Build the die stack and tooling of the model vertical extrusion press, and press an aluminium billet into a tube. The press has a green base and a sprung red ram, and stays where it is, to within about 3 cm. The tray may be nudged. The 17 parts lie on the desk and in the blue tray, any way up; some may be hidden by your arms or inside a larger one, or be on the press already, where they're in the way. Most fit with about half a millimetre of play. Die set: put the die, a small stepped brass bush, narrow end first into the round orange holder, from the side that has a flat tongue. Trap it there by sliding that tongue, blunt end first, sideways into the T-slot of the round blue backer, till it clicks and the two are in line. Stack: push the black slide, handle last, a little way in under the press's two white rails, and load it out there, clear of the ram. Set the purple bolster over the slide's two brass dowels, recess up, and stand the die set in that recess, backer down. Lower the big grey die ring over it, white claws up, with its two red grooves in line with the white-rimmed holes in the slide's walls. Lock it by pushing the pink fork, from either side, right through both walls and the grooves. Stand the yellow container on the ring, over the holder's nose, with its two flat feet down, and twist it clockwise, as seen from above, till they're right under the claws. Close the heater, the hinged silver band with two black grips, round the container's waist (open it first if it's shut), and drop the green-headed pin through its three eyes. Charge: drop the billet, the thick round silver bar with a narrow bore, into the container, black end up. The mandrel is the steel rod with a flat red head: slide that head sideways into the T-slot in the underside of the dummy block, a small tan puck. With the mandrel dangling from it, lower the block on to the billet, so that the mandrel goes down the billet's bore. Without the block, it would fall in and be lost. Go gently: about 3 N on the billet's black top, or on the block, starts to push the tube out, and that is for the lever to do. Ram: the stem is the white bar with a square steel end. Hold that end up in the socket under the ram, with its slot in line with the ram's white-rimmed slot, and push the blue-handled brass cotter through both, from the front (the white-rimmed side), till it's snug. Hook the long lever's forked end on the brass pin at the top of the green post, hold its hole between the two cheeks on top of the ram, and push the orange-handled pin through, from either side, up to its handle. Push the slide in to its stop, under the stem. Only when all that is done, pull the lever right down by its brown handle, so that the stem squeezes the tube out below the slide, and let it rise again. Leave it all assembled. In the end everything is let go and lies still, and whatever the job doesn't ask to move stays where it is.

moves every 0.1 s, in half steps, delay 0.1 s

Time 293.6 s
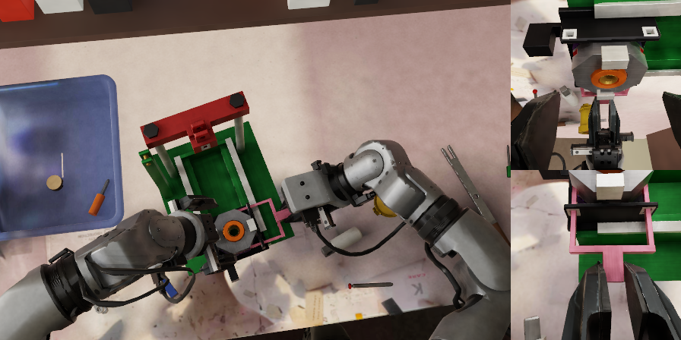C574 R518712295435572475464501593014e575671268 L496704286542588522465494593074e441654251

R490500495
R494498498
R492498497
R492498495
R490500495
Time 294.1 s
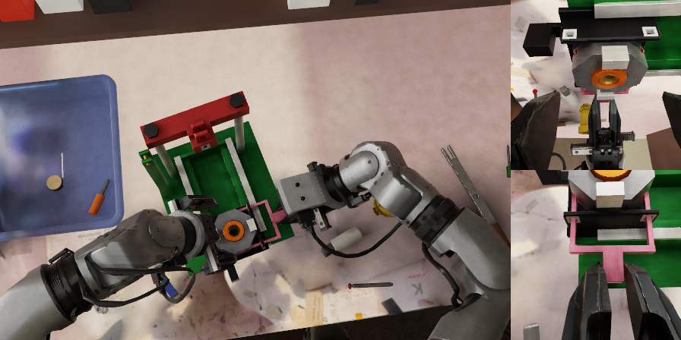C574 R516712294435572474464501593014e574671268 L496704286542588522465494593074e441654251

R490498495
R492498495
R492498495
R494498498
R496500498
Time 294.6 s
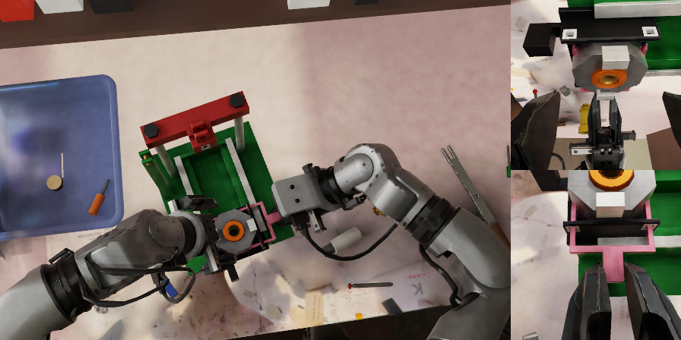C574 R514712293435572475464501593014e574671268 L496704286542588522465494593074e441654251

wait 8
R500498500
R498498500
R496500500
R494500498
R494500498
R494500498500498498490
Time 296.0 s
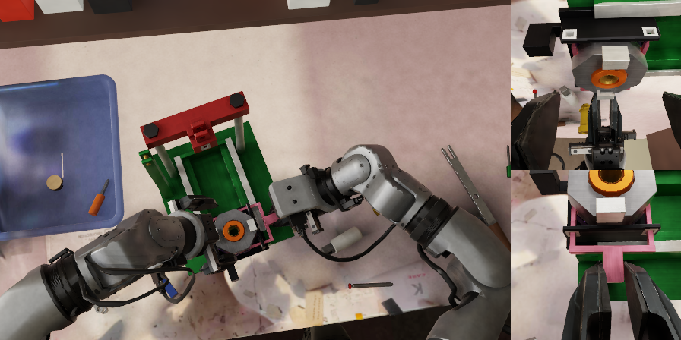C574 R513712293435571475465501594014e573672269 L496704286542588522465494593074e441654251

R492498497
R492500497
R492500497
R492500497
R492500497
